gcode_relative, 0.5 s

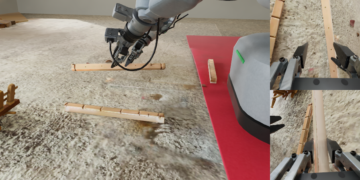R 458 -113 129, 41 61 -68, 25 -79 -56, 26. L 482 -11 174, 56 -42 -72, 12 -81 57, 53. Camera 194 851 420, 21 -90 -37, -97 -23 0

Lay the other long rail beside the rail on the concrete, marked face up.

T1 G91 G1 X0.4 Y3.7 Z15.6 A9.0 B3.0 C-1.8 S0.0
T2 G91 G1 X14.0 Y-24.6 Z21.6 A-10.0 B3.2 C0.8 S54.5
